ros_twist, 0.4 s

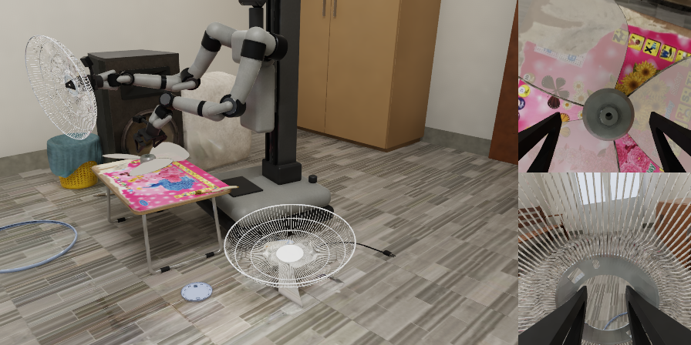R 725 -319 664, 94 35 1, 35 -93 -12, 38. L 474 -178 394, 20 -47 -86, -91 -41 1, 88. Base. Camera 989 1697 968, -47 -81 -34, -87 50 0

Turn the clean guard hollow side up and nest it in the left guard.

right_twist: {linear: {x: -0.064, y: 0.066, z: 0.027}, angular: {x: -0.09, y: -0.26, z: 0.25}}
right_gripper: {position: 0.057}
left_twist: {linear: {x: 0.039, y: 0.200, z: 0.148}, angular: {x: -0.61, y: 0.25, z: 0.00}}
left_gripper: {position: 0.090}
cmd_vel: {linear: {x: 0.000, y: 0.000}, angular: {z: -0.003}}
